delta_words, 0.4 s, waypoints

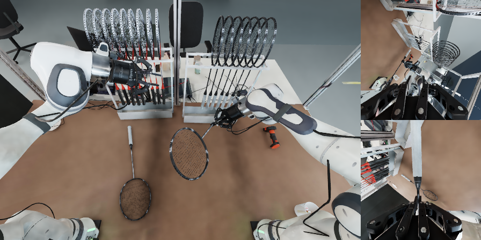R 203 726 491, -68 73 -6, 57 48 -66, 8. L -82 410 483, 83 47 31, 21 -78 59, 35. Camera 1116, 2 81 58, 100 -3 0

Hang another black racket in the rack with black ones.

R left 94 up 172 away 15 tipnear 8 cw 3 tipleft 31 close 7 L right 2 up 14 near 8 tipnear 16 cw 8 tipright 25 close 1
